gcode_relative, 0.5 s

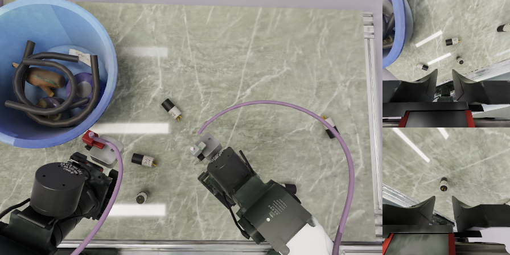R 236 -83 100, 17 18 -97, 72 -69 0, 47. L 235 202 181, 38 -17 -91, -40 -91 0, 42. Camera 307 29 701, 10 -3 -99, 2 -100 3

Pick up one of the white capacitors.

T1 G91 G1 X2.7 Y4.7 Z-26.7 A0.1 B-0.1 C-0.2 S47.6
T2 G91 G1 X-0.7 Y-0.3 Z-0.1 A-0.2 B0.2 C0.1 S42.3
